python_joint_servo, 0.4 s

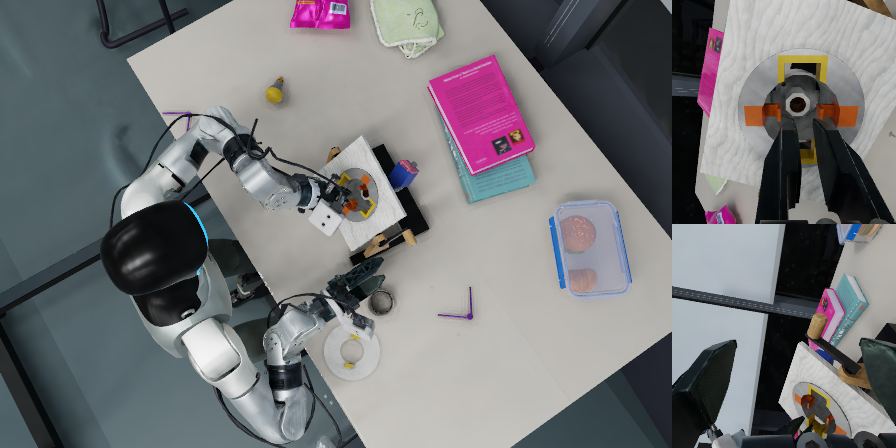R joints -13 -55 34 -53 98 -55 -36, 307 -165 216, 100 3 2, 2 -17 -99, 83. L joints -96 37 -55 -18 -81 87 29, 339 -3 167, 69 -27 -67, -72 -23 -65, 11. Camera 157 -260 1229, 12 20 -97, 85 -53 0
right.servo_j([-0.228, -0.958, 0.598, -0.920, 1.702, -0.956, -0.631])
right.gripper.move(0.083)
left.servo_j([-1.667, 0.647, -0.964, -0.317, -1.421, 1.527, 0.510])
left.gripper.move(0.011)

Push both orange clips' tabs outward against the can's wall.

left.servo_j([-1.658, 0.657, -1.076, -0.284, -1.281, 1.399, 0.409])
